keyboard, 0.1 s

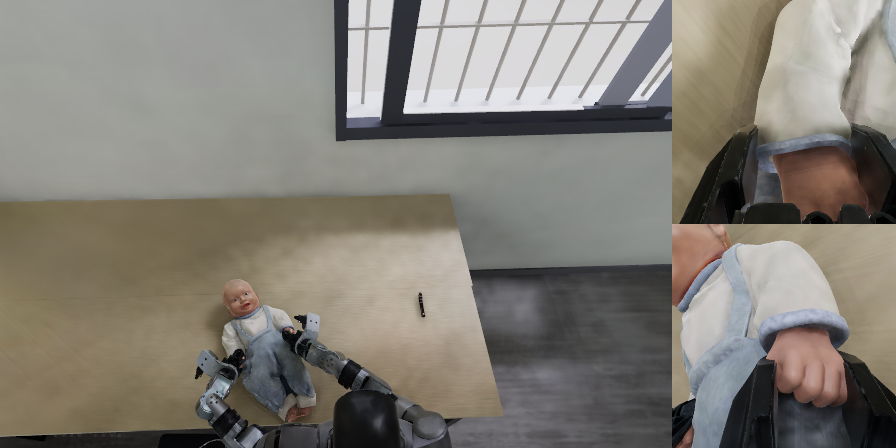R -159 1157 399, -57 62 54, 74 67 2, 28. L -314 1174 334, -1 74 67, 56 -55 61, 44. Camera 1227, -1 82 57, 100 1 0

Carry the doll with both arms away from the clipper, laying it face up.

R> f5 x28 L> f5 x44
